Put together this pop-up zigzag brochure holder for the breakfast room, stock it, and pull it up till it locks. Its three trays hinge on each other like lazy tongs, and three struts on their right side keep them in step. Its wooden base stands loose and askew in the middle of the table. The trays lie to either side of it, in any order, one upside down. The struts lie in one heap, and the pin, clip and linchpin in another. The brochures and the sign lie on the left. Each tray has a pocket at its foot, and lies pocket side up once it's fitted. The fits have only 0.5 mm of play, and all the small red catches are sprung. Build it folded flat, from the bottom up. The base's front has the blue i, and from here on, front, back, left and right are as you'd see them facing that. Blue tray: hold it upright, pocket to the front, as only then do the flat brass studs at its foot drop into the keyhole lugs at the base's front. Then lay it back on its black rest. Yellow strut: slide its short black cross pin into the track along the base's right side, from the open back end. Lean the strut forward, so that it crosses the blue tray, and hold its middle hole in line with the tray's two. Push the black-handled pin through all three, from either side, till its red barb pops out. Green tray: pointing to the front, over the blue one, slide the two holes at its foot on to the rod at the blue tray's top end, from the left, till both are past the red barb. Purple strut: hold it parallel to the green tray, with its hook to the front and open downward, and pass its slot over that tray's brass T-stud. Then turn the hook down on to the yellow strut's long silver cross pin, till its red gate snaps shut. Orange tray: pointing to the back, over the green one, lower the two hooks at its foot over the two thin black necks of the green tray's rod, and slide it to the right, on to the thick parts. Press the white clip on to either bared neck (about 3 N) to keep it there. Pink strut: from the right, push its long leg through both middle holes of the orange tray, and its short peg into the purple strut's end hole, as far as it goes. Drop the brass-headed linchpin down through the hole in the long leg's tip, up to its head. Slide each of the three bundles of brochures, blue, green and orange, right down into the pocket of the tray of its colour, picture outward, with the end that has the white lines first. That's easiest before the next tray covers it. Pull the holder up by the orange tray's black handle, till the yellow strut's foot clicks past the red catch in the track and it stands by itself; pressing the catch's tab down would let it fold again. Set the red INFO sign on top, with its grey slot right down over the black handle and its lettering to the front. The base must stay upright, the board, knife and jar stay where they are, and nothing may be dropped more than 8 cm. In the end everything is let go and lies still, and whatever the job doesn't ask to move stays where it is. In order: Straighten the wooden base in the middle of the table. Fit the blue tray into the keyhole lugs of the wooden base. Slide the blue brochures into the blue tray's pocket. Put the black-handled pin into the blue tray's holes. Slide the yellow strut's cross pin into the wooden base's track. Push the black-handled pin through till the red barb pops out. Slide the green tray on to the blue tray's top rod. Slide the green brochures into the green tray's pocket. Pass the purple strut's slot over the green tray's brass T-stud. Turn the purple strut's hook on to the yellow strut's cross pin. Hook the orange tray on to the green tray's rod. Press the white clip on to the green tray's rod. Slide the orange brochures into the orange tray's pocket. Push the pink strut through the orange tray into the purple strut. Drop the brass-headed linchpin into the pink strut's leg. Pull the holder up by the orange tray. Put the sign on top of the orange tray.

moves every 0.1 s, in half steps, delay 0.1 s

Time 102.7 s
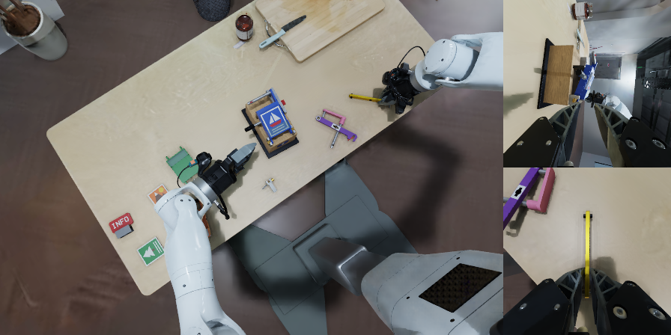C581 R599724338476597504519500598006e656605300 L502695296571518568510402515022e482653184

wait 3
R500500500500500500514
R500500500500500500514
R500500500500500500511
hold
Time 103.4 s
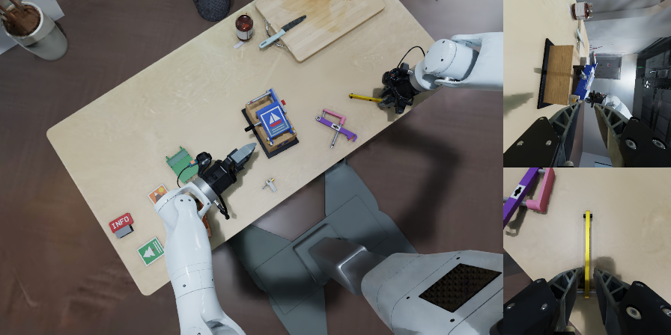C581 R599724338476597504519500598018e656605300 L502695296571518568510402515022e482653184

hold
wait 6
R506476499500500500522
R513450497500500500522
R519442498504500517513
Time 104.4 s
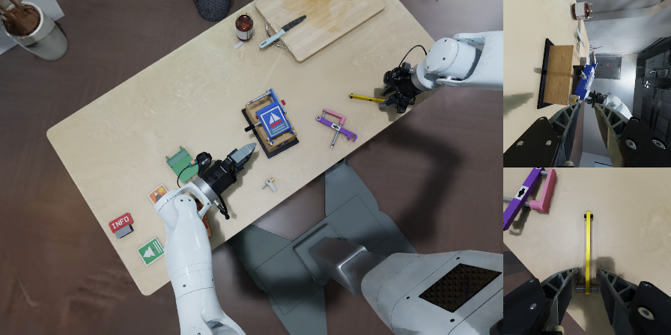C581 R601719338477597504518501598039e661605296 L502695296571518568510402515022e482653184

R523450497507500532500
R539466491506502536500
R539472491507502539500
R541480491507502539500
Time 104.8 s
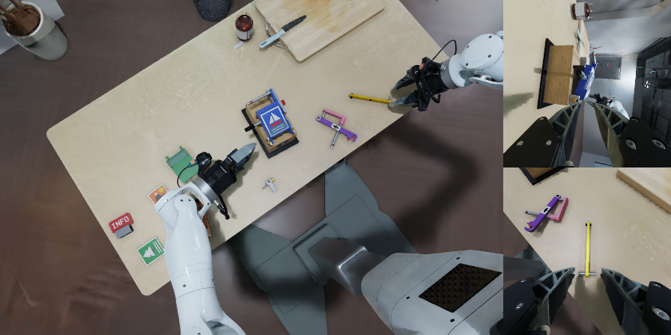C581 R606712337457590508517500598040e675607286 L502695296571518568510402515022e482653184

R539486493506502534500
R530492497505504524500
R525494500504504519500
R520492501504500517500
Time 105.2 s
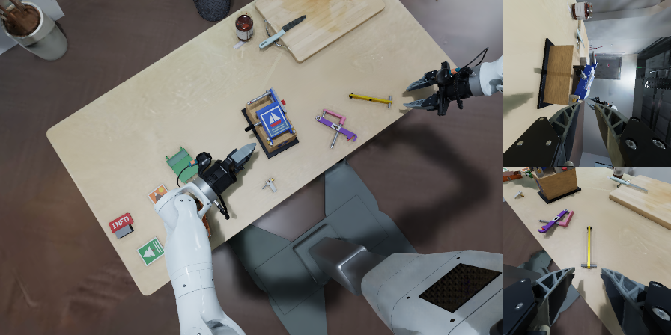C581 R613709335437577511518500598040e687618270 L502695296571518568510402515022e482653184

R523498499504502515500
R516498500503502511500
R508506500e499490506
R497510503e493480521
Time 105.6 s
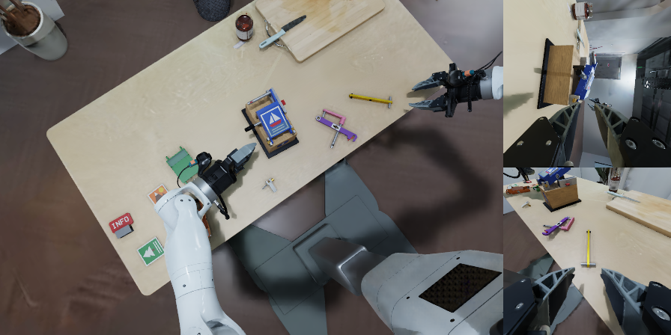C581 R616709335431572513519500598040e689620267 L502695296571518568510402515022e482653184

R496516499500498502500
R497518497
R500514498
R500506498
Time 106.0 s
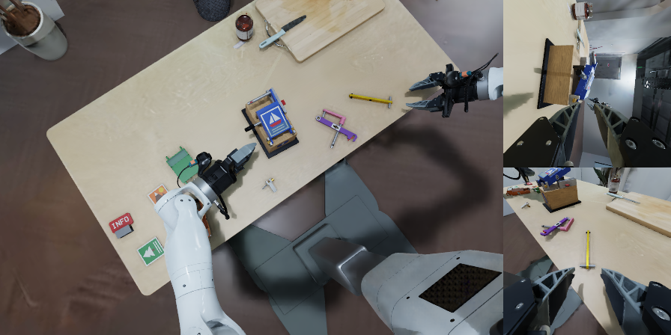C581 R615711335430570513518500598040e687617271 L502695296571518568510402515022e482653184

hold
hold
hold
R491514502502500500488
R479528503501500502488
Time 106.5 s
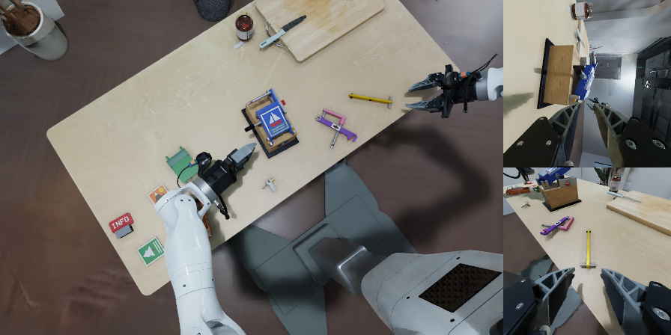C581 R614712335430570513518500598038e685616273 L502695296571518568510402515022e482653184

R473538500500500500493
R478542499500498498500
R481536495
R489530495
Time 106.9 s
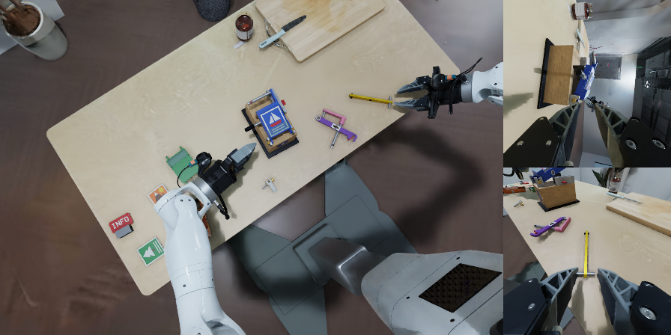C581 R608718337429569515518498598029e676610285 L502695296571518568510402515022e482653184

R488520499
R487514503
R487512503
R487510501
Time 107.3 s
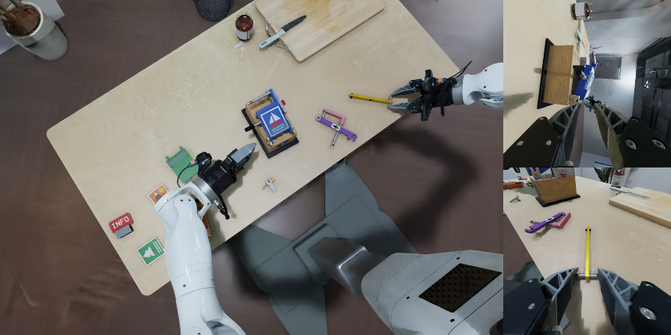C581 R606721337429569514518499598029e672610290 L502695296571518568510402515022e482653184

R492508500
R491506502
R491508504
R491506502
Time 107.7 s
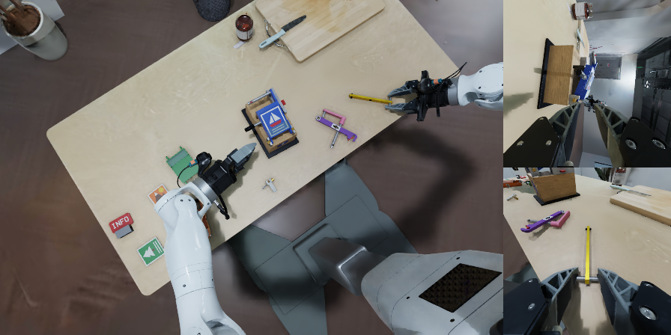C581 R604723337429569514518499598029e669610292 L502695296571518568510402515022e482653184

R496504501
hold
hold
hold
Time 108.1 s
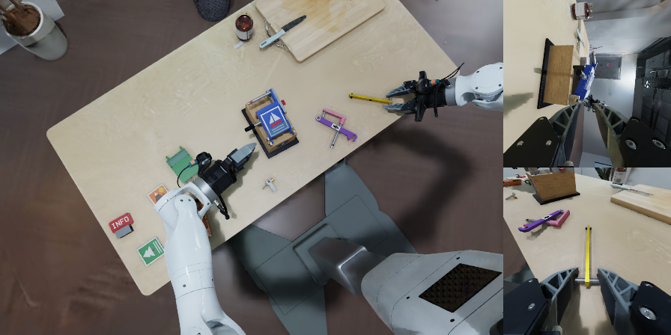C581 R604724337429569514518499598029e668611292 L502695296571518568510402515022e482653184

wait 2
R500500500502500500472
R500500500502500500472
R499500498500500500485
R500500498498500500495
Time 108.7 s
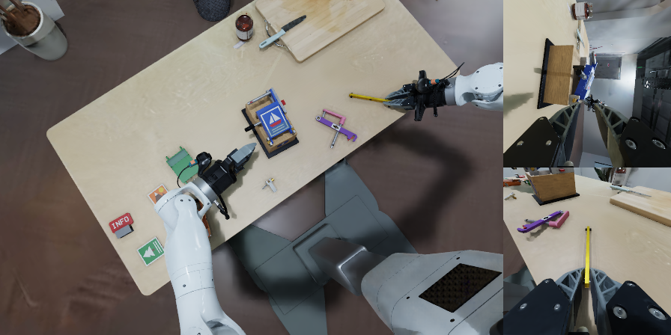C581 R603724338429569515518498598006e668611292 L502695296571518568510402515022e482653184

R500500498500500500495
R500500500500500500495
hold
hold
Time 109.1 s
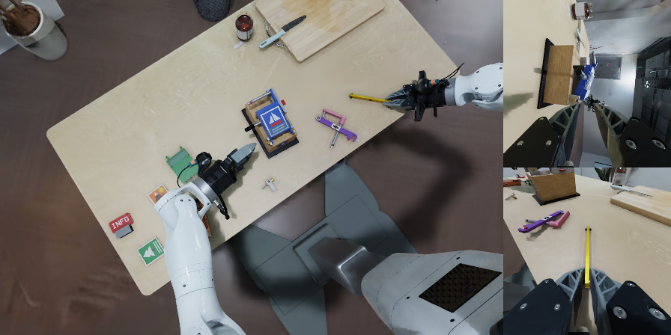C581 R603724337429569514518498598006e669611292 L502695296571518568510402515022e482653184

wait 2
R500474500 L493504504501502506500
R498448500 L483508510501504513500
R471440501499510498495 L477506517502504517500
R444446501495516495495 L475506519502504519500e481470528
R427446495493516494495 L475506519502504519500e479466528
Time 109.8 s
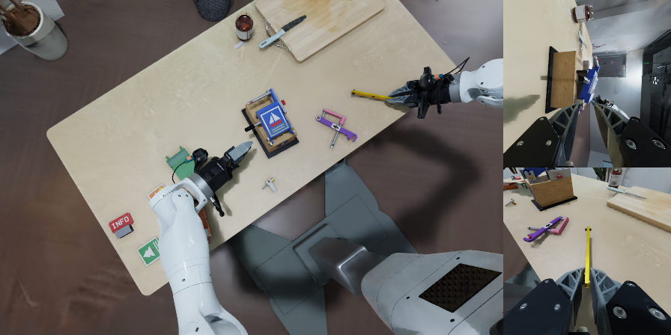C581 R601716337433572516523500597006e674608287 L499696298571524567520403514022e481652187

R453464499497510497495 L479506509501504515500
R449470498497510497495 L481506510501502515500
R441476496492516490495 L480510514500504516500
R422464491492516490495e472486524 L475508517502504519500e489474528
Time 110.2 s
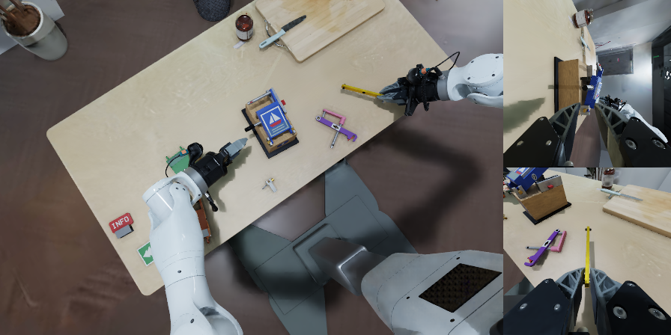C581 R590710337440577520536503593006e673606288 L494699300569533564533406512022e478647192

R446474495497510495495e482494514 L482502514501502513500e489472522
R447480491495510495495 L486504509501502513500
R440480492492516490495 L483506510501502513500
R422470491494514490495 L483508512501504513500
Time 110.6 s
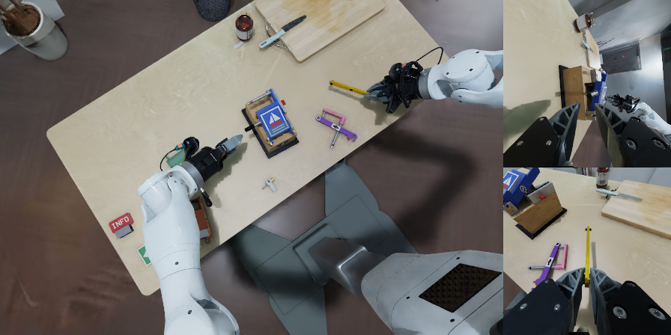C581 R580706336446581522545505589006e668603292 L492699303567537564540409511022e477644195

R450482494496508493495 L489504512502502509500
R450484494496510493496 L499500512e493482513
R442482494492516490496 L506502510499500504500e493480511
R424472492492516490496e433492531 L506506508498502508500
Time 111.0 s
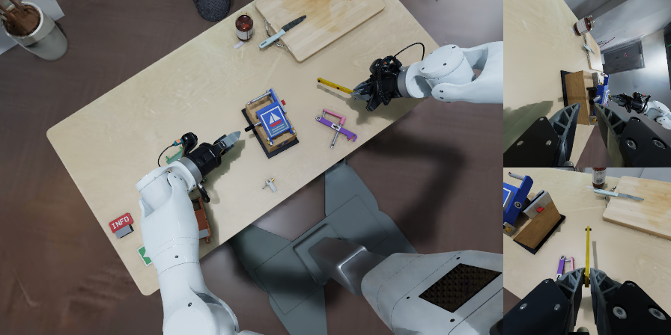C581 R569702335454586523554506584006e658600298 L491700305566540564544411510022e477642198

R449482498498510493496e456500518 L504500507
R448484496495510495496 L505500503
R441484496492516490496
R423474496494516490496 Le496486507
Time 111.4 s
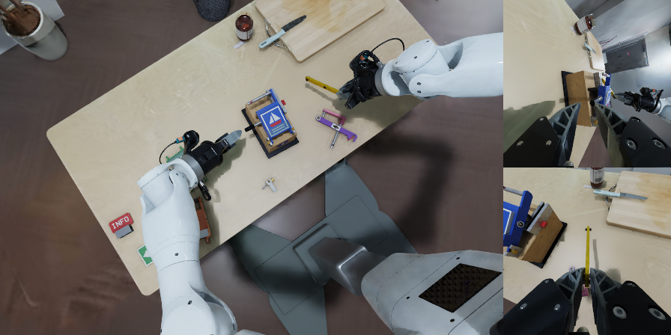C581 R556698334464590523565506576006e645598303 L491700306565542563547412510022e476640199

R449484498498510493496 Le494484507
R449484498496512493496
R441484496492518490496
R423474496494516490496e414504506
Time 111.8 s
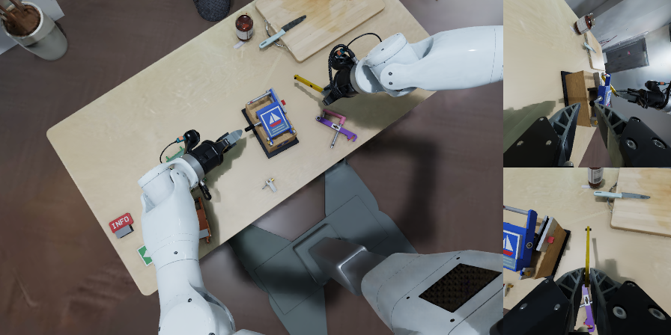C581 R545694332473594522573505568006e631596305 L491700306565542563547412509022e476639200

R451484498496510493496e446508503
R448486496495512495496
R442484494492518490496 Le496484507
R426478492492516490496 Le496484509
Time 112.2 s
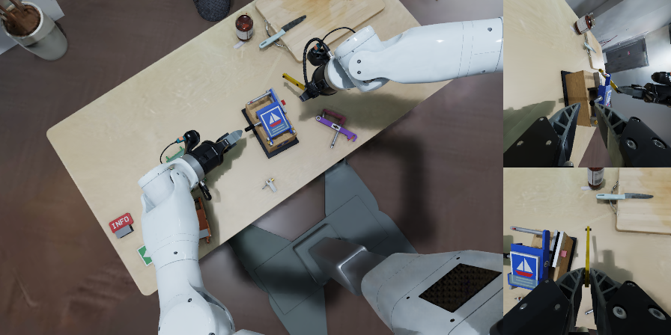C581 R536692332480596520579504561006e619596305 L492700306565541563546412510022e476639200

R449484500498512493496
R459490498497510495496e460532496
R462492495495512495496e464542497
R458494488495510497496
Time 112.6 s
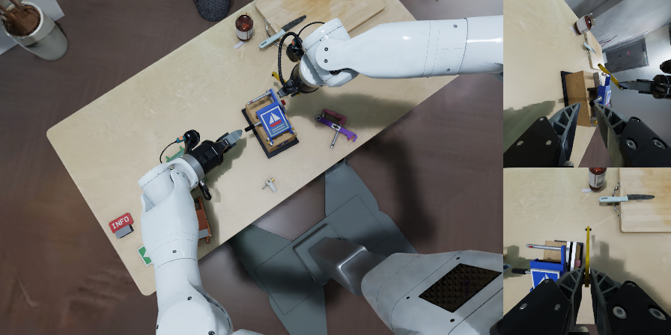C581 R526689331488597519584500553006e606598304 L491700306565542563547412510022e475637200

R465494490497508497496
R477494494497506497496
R485500492e490538500 Le496486507
R492506490e501546504 Le496486509
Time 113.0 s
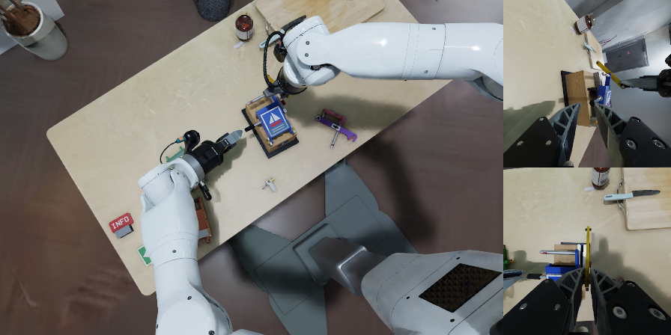C581 R520687330492598518587498549006e599603302 L492700306565541564546412509022e475636201

R492510482496502501496
R494508484
R493506486
R497506489500502498496e500528500
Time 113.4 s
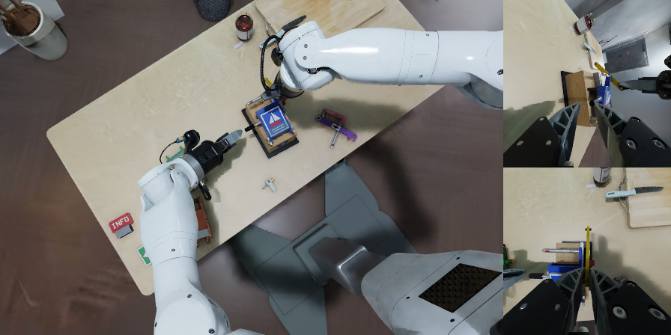C581 R519689327491598516588500548006e599608303 L491700306565542563547412510022e475635201

R498502493e502526500
R496504493
hold
hold
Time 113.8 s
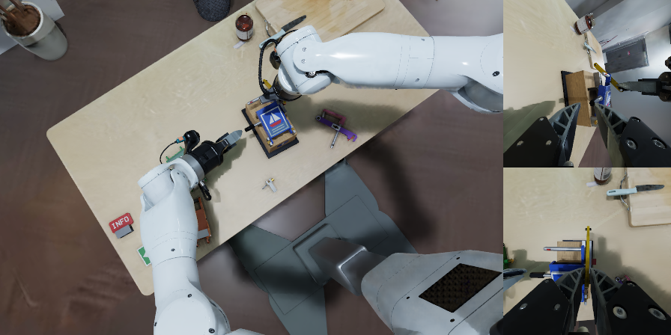C581 R518689326492598517588499548006e599611303 L491701306565542563547412510022e475635201

hold
R503500495501500502495
R505500489503500503495
R503498488
R501498486504498501495
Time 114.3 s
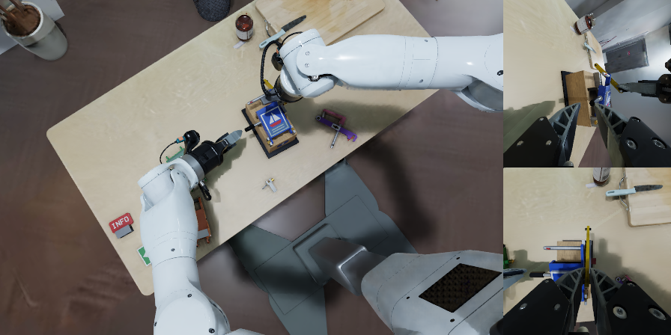C581 R519689325491598518588499547006e601611303 L491701306565542563547412510022e475635201

R503498486505500503495e513510505
R504498491e511512505
R502498492
R501498494
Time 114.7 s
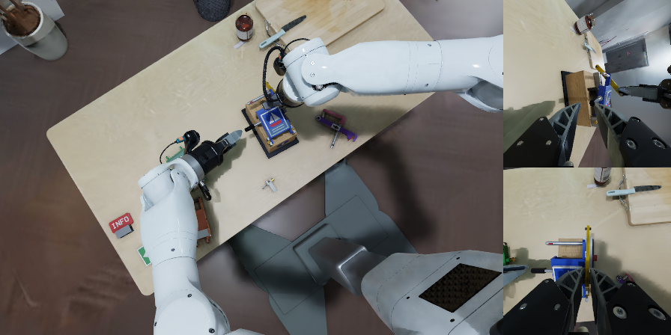C581 R520689323490597520588500547006e603612304 L491701306565542563547412510022e475635201

R503498495
R503498495
R503498495
R503498495
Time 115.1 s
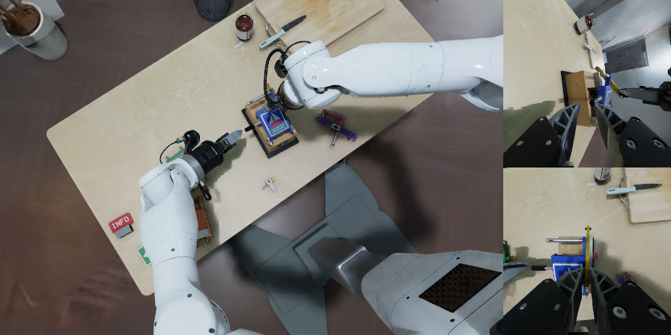C581 R520689321490597520588500547006e604612304 L491701306565542563547412510022e475635201

R503498495
R503498495
R503496495
R503496495
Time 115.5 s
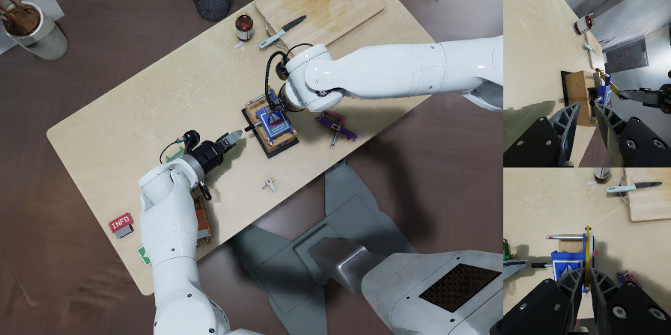C581 R521689320490597520588499547006e605612304 L491701306565542563547412510022e475635201

R503496495
R503496495
R503496495
R503496495
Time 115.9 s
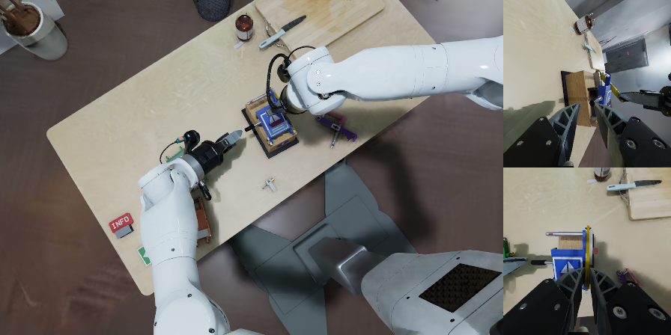C581 R522689319490597520588500547006e605612305 L491701306565542563547412510022e475635201

R503496495
R503496497
R503496497
R503496495
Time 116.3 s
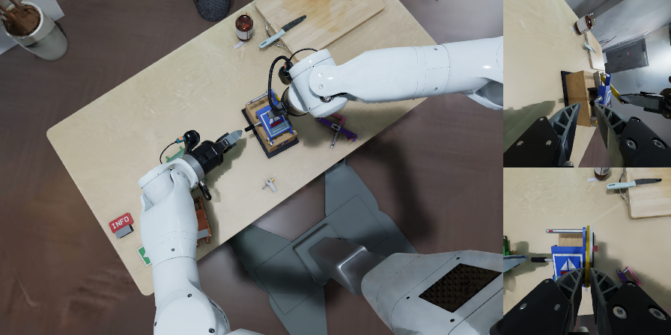C581 R522689318490597520588500547006e606612305 L491701306565542563547412510022e475635201

R501496496
hold
hold
hold
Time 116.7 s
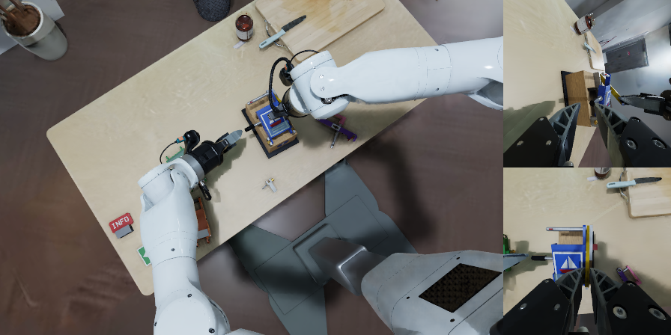C581 R523689317490597520588500547006e606612305 L491701306565542563547412510022e475635201

hold
R500500500
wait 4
R503504497503500503495 L500500500500500500478
R506508493509500506495 L500500500500500500478
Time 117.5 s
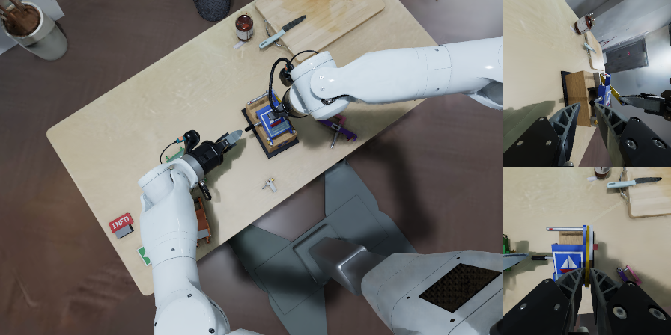C581 R523689317489597521588500547006e607612305 L491701306565542563547412510016e475635201

R509510490511498507495 L500500500500500500490
R509512488509498504495
R507514487509498504495
R507514487509500504495
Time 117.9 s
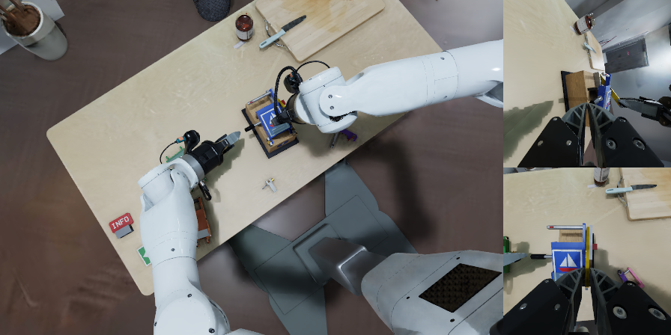C581 R524691315484594529588500548006e610612306 L491701306565542563547412510000e475635202

R508514485509500504495
R508516485511500505495 Le498488508
R507516487511498507495e506492501 Le498486510
R507516487509498504495e504490501
